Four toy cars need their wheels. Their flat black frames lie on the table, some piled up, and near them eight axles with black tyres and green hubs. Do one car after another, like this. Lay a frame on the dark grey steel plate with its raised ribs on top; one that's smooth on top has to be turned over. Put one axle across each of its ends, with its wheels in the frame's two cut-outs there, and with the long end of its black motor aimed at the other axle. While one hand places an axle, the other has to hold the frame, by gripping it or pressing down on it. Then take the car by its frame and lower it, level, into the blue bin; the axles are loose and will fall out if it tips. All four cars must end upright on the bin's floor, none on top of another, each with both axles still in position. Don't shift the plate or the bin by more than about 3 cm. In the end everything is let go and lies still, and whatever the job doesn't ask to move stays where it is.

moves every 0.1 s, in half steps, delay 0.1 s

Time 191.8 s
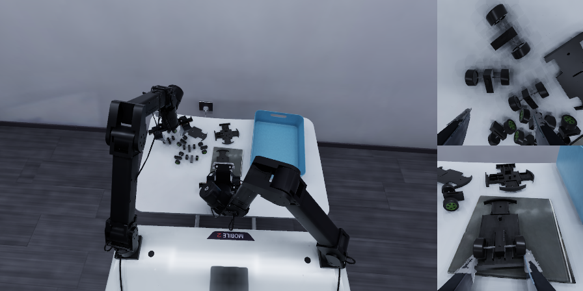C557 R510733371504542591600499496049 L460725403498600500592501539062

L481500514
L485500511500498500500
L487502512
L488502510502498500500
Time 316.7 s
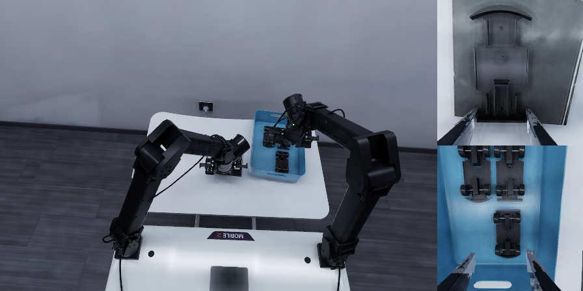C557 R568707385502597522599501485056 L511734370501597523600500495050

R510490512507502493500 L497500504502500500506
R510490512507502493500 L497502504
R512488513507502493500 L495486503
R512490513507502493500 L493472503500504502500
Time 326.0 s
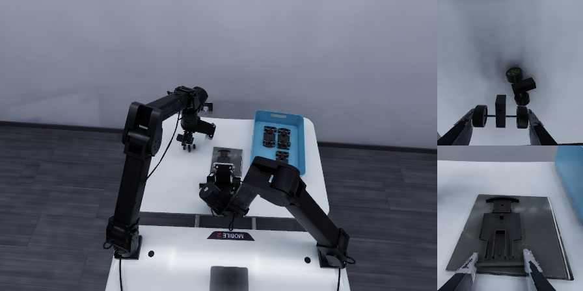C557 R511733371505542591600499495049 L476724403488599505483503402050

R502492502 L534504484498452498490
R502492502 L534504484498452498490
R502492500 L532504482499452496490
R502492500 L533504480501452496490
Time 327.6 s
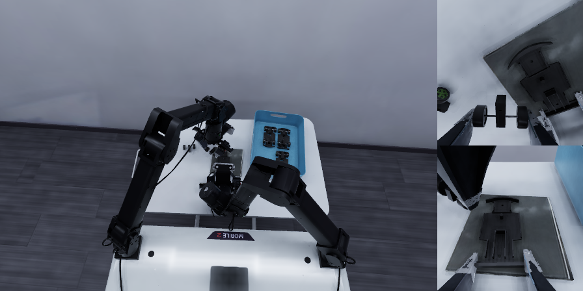C557 R511733371505542591600499495049 L499725386493600494582502443050

R502492502 L535500470503452496490
R502492500 L537500469503452496490
R502494500 L535500470503452496490
R502492502 L532500474503456496490
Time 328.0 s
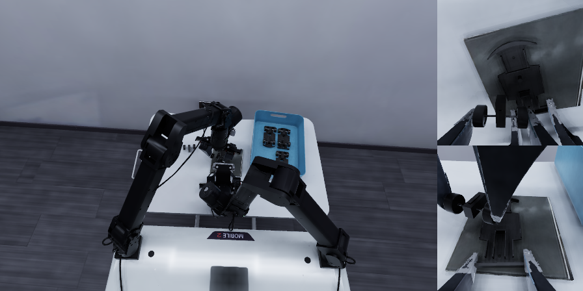C557 R511733371505542591600499495049 L505726379496600493595502468050

R502492502 L521500486503470496490
R502492502 L518502489503476496490
R502492500 L517504489502478498490
R502492500 L514502491500482498490
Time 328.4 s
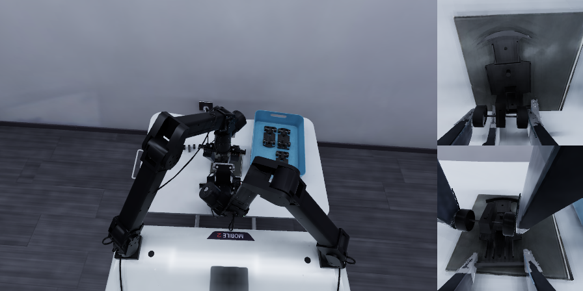C557 R511733371505542591600498495049 L509727376498600494599501486050

R502494502 L511504494500486498490
R502494502 L509510498502488498490
R502492502 L507512497502490498490
R502492502 L507512497
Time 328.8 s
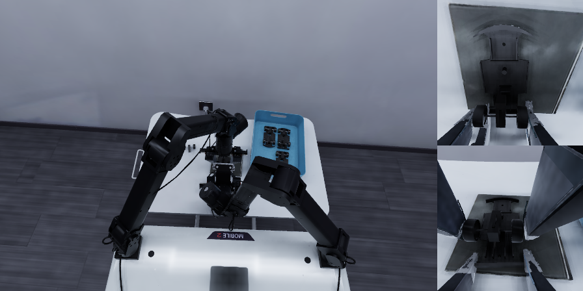C557 R511733371505542591600498495049 L511728374500600494600500494050

R502494502 L506514499
R502494502 L504512501
R502494502 L502510500
R500492502 L502508498
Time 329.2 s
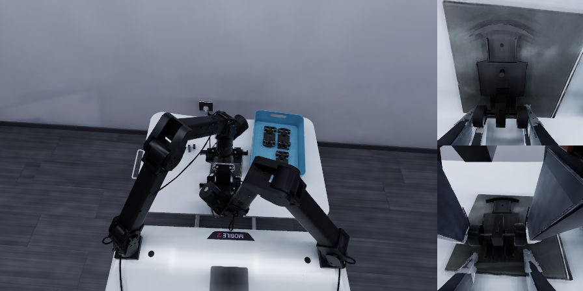C557 R511733371505542591600498495049 L511729374501600494600499495050

R500494500 L502506498
R502494500 L500506498
R502492502 L500506498
R500492502 L500506498
R500494502 L502504500
R500494502 L502504500
R500492502 L502504500
R500494500 L502504500
R502494500 L502504500
R500494502
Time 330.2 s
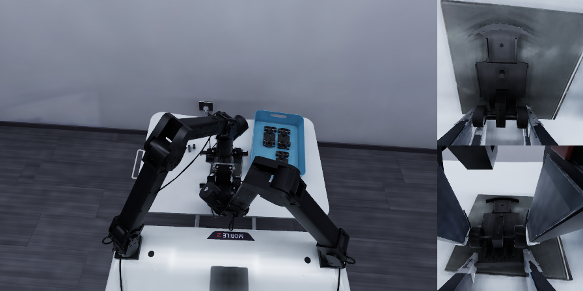C557 R511733371505542591600498495049 L511730374500600494600499496050

R500492502
R500492502
R500494500
R500494500
R500494502
R500494502
R500494502
R500494502
R500494500
R502494500
R502494500
R502494500
R502494500
R500494500 L498506498
R500494500 L499510496
R500496500 L499512496
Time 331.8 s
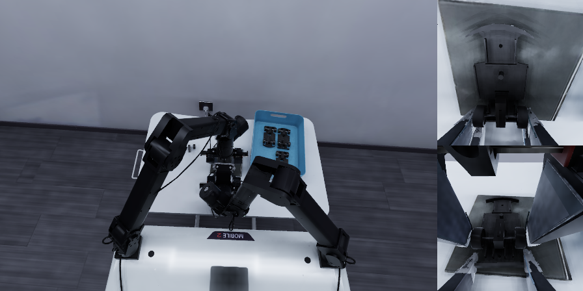C557 R511733371505542591600498495049 L511731374500600494600499496050

R500496500 L498510498
R500496500 L498508498
R500496500 L498506500
R500494500
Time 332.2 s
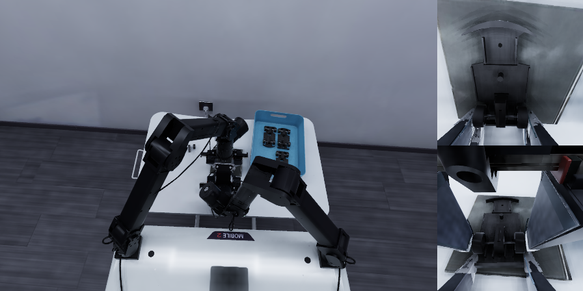C557 R511733371505542591600498495049 L511732374500600495600499496050

R500496500
R500496502
R500496502
R500496502
R500496502
R500496500
R500496502
R500496502
R500496502
R500496502
R500496502
R500496500
R500496502
R500496502
hold
R500496500
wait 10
L500500500500500500516
L500500500500500500516
L502498500500500500511
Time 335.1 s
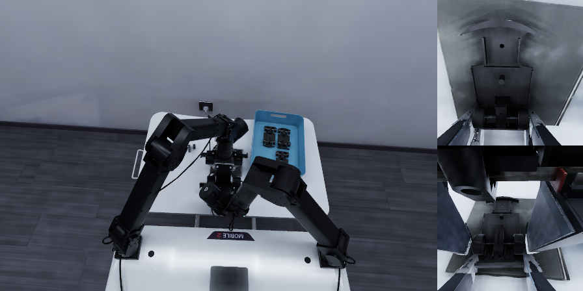C557 R511732371506540592600499494049 L511733373500600494600500496059

R498514498495496497490 L504494501
R498516498495496497490 L504486503
R498514498495496497490 L504476503
R498514498495496497490 L501462504
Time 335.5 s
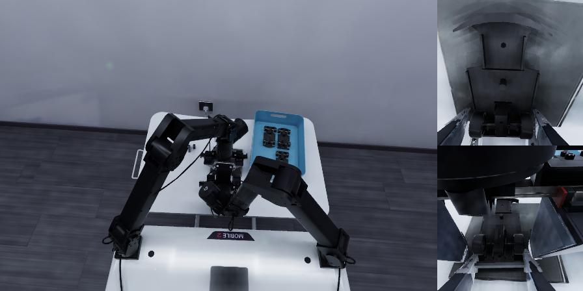C557 R511731372507539592600500493049 L511733373499600494600500496065

R501514496495496497490 L501450506
R501514496495496497490 L481450523502498498500
R500514498495496497490 L456458538504494499500
R498514498495496497490 L445464542504494501500
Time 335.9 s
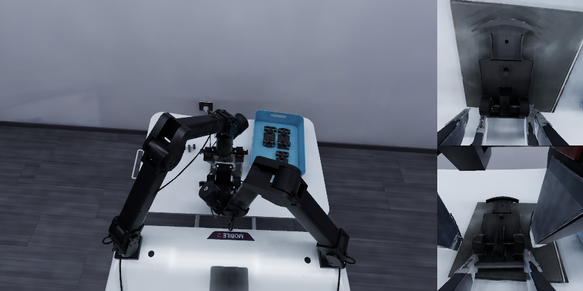C557 R511731371507539592600500493049 L510727375500600494600500496065

R500512498 L438476547504494501495
R500512498 L440484543504496501495
R500514498496498497490 L442488543504496499500
R500514498496498497490 L461488531
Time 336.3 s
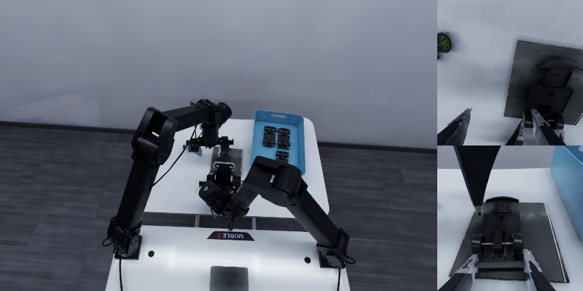C557 R511731371506539592600500493049 L496724383498600495600502502061

R500512498496498497490 L461490533504496499500
R502512498496498497490 L453492539504496499500
R500512498 L448494545506496499500
R501512496496498497490 L465494534506496499500
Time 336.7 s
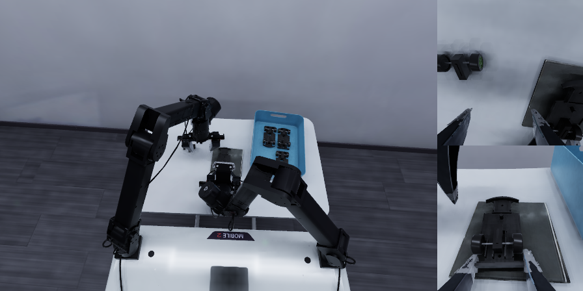C557 R511731371506539592600500493049 L486724390498600496600502506061

R502512498 L476496526
R503512496496498497490 L481498523502500498500
R503512496496498497490 L477500524
R503512496496498497490 L478498520502498498500
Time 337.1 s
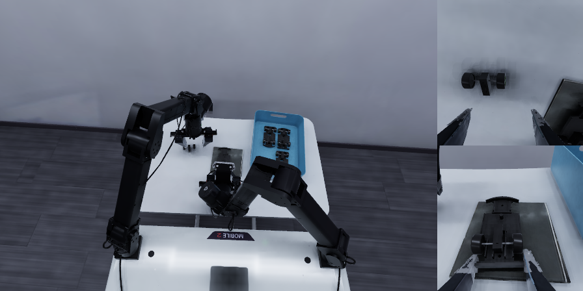C557 R511731371506539592600500493049 L482725394497600497600503507061

R500512498 L484498517
R500512498 L489498516
R500510498 L493500515502500498500
R500508498 L493500515
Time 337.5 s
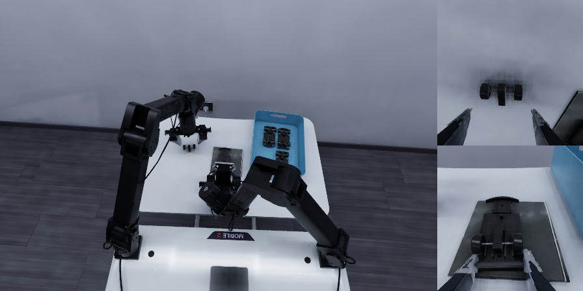C557 R511731371506539592600500493049 L477726396497600497600503509061

R500510498 L496498511
R500510498 L498500510
R500510498 L498504510
R500510498 L500504508
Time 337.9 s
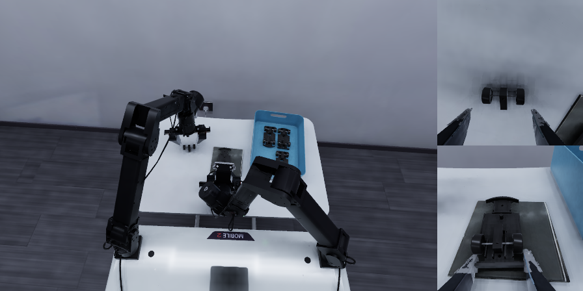C557 R511731371506539592600500493049 L476727397497600497600503508061

R500508498 L501502506
R500506498 L503498505
R500506500 L504498503
R500506500 L504496503
